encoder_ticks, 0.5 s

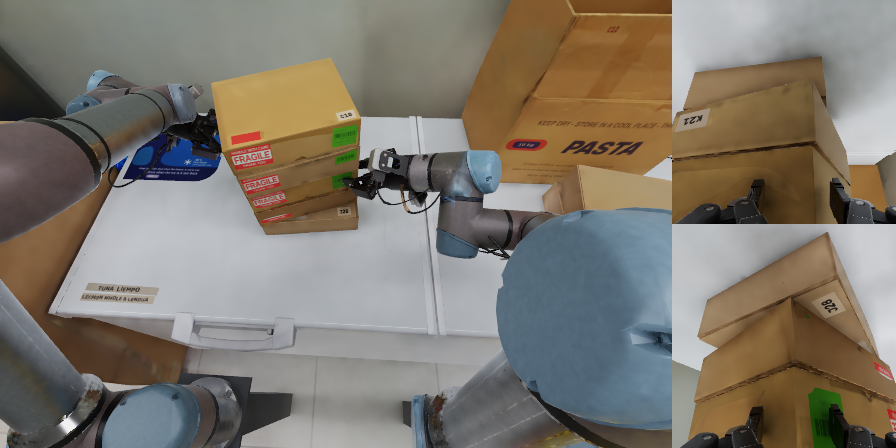R joints 87 -76 129 -177 -38 -49, 529 14 189, 38 77 -51, -90 44 0, 55. L joints 100 -60 88 -96 -147 116, 607 314 190, -6 -87 -49, 100 -7 0, 56. Camera 63 12 769, 49 5 -87, 6 -100 -2
3042,1188,3517,38,1616,1485,55,3180,1369,3044,953,372,3368,56

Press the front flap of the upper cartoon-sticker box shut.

3038,1197,3510,43,1630,1473,56,3182,1365,3052,939,372,3354,56
